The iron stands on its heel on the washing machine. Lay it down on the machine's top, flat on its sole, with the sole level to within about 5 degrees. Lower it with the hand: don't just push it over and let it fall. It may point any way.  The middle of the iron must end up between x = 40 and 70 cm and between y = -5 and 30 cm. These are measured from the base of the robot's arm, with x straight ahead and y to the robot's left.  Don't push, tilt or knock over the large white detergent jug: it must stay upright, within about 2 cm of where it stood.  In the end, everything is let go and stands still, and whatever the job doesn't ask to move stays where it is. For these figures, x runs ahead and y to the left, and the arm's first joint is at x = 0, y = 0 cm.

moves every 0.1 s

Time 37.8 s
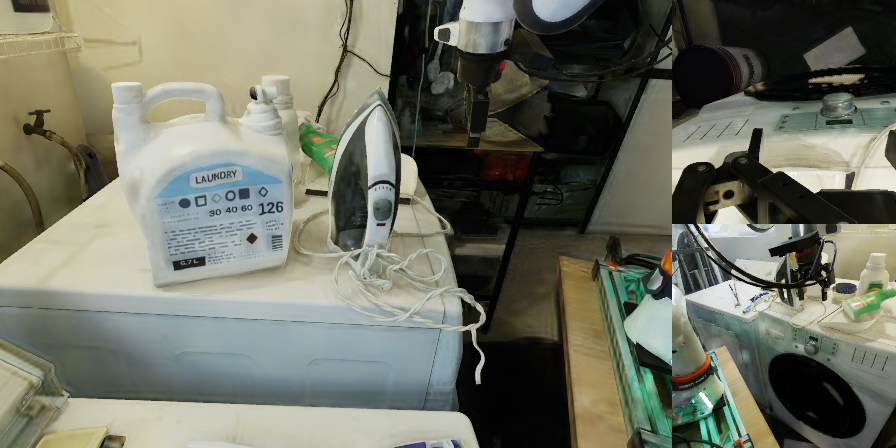C527 R567552442513597521484522404088e660454372

R498497486502495497500
R497494471504490494500
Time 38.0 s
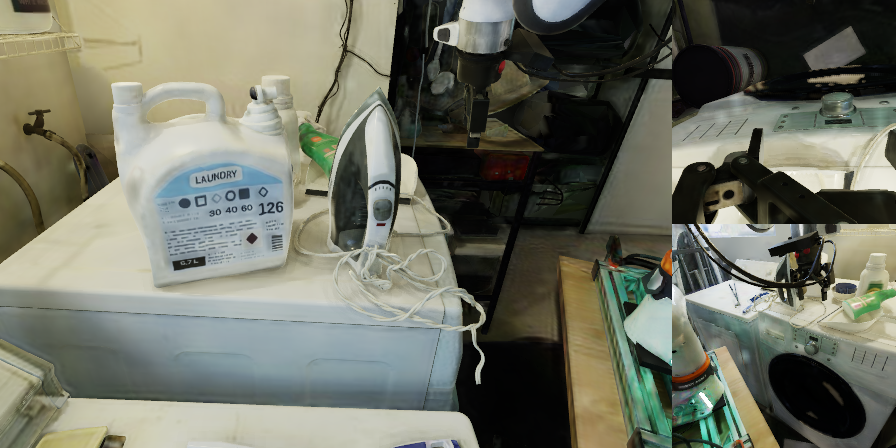C527 R567552441513597521486523404088e660454372

R497492464506488492500
R499489458507486490495
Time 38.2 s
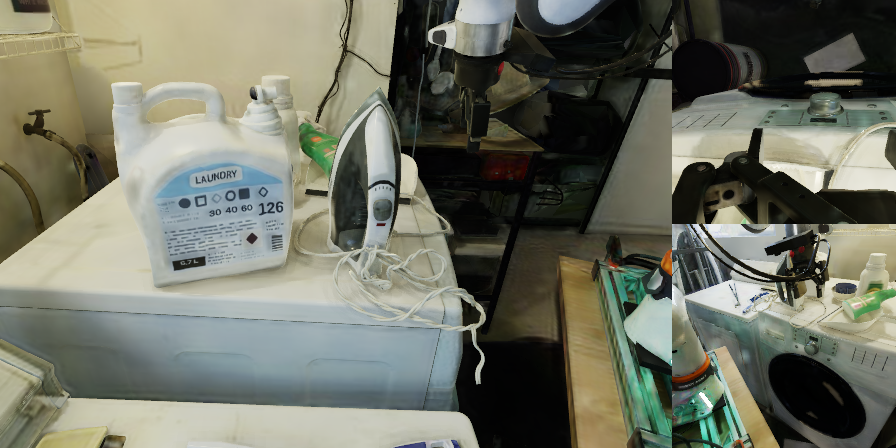C527 R565552435516596524494525403088e660454371

R502486457509485490495
R504486461508487491500
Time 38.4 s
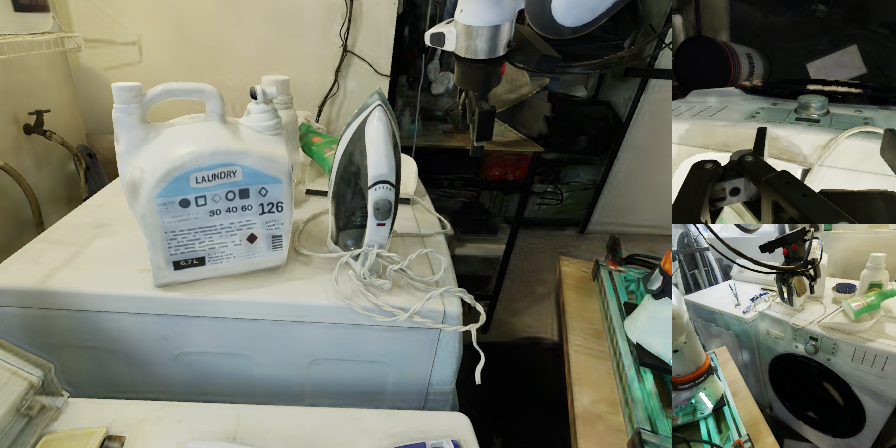C527 R563550428518594528503528404083e661455370

R504486460509487491500
R504487460509487491500
